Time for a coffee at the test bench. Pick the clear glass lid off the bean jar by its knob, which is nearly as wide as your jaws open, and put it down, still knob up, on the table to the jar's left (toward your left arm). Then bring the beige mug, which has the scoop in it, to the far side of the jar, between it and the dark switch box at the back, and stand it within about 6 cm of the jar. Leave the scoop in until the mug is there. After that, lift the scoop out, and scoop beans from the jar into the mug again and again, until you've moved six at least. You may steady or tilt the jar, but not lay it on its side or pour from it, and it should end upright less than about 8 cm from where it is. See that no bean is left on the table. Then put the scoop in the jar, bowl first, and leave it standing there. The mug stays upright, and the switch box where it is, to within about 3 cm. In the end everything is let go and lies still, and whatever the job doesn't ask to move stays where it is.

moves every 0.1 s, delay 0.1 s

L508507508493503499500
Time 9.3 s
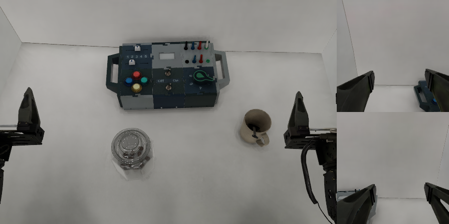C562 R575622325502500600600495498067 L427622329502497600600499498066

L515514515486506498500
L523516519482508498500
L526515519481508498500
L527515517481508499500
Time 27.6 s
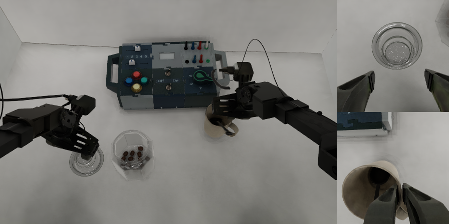C562 R545693349492597523599507508003 L441696322500600500592500461065

R467506504498484500497
R472506503499487500498
R469506503499487500497
R466506504498484499497
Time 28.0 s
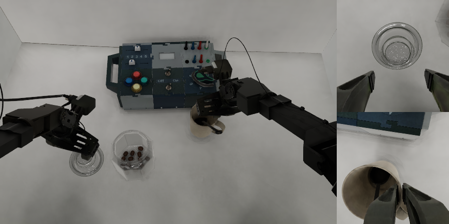C562 R535693351488597521596507526003 L441696322500600500592500461065

R472506503498487499498
R469506502498486500497
R466505504499484500498
R473505503499488500497
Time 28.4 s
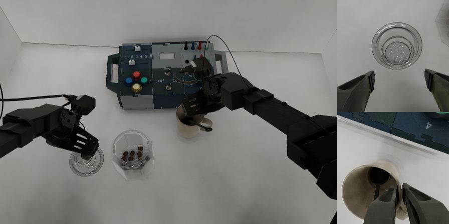C562 R524693354484597518590506544003 L441696322500600500592500461065

R470506503498487500498
R466505504498484500497
R472504503498487500498
R469505502499486500498 L503501500503505496500
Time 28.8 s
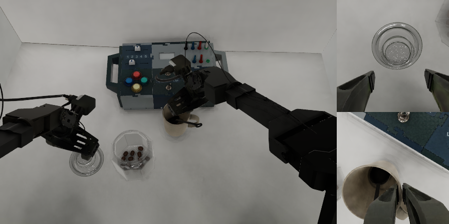C562 R513693356481597514580507559003 L441696322500600500592500461065

R466505504499484500498 L506503500506510492500
R472505503499487500498 L504503498505508492500
R469504502498487500498 L503503498505507492500
R466505504499484500497 L504504497506509490500
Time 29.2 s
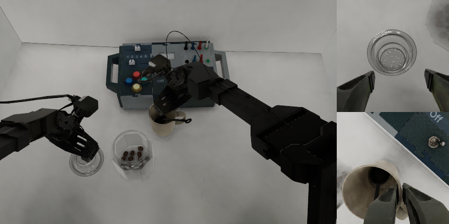C562 R503694358479597511569507572003 L444696323509599505586495450065

R473505502499488500498 L503504496505507493500
R474507502499489500498 L503504497505507492500
R473509503499488500498 L505505496506510490500
R480518503499491500498 L506505496507512488500
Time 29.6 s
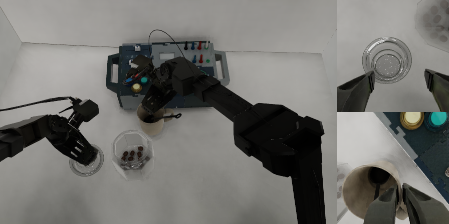C562 R493695360478597507556507583003 L446697323522597511577490436065

R487524500498495500498 L506505496507511487500
R494523498 L507505496507511487500
R498518500 L507506495506511487500
R499510500 L508508494505511487500
